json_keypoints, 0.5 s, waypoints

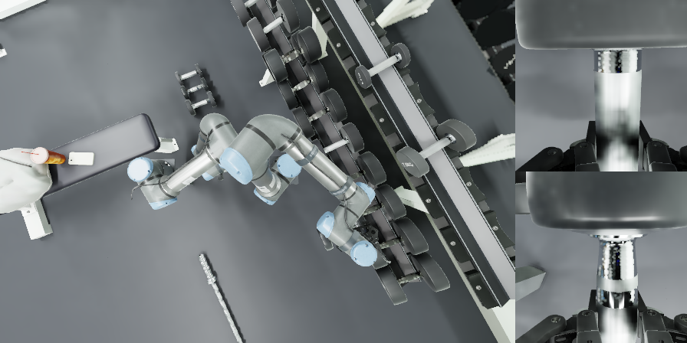R -303 -572 721, 8 -18 -98, -92 -40 0, 30. L 62 -9 161, 1 0 -100, -93 -36 -1, 34. Camera -127 -185 1708, 10 -1 -99, -3 -100 1
{"right": {"points": [-312.2, -550.9, 839.1, -280.5, -562.4, 721.3, -325.8, -582.4, 721.5]}, "left": {"points": [61.6, -9.0, 280.9, 37.3, -18.5, 160.7, 87.2, 0.9, 161.1]}}

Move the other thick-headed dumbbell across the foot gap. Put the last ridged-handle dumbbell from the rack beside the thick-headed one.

{"right": {"points": [-329.9, -406.2, 711.9, -314.1, -417.3, 593.1, -332.4, -425.2, 593.1]}, "left": {"points": [160.7, 47.1, 227.1, 152.0, 42.7, 107.0, 170.8, 50.3, 107.1]}}
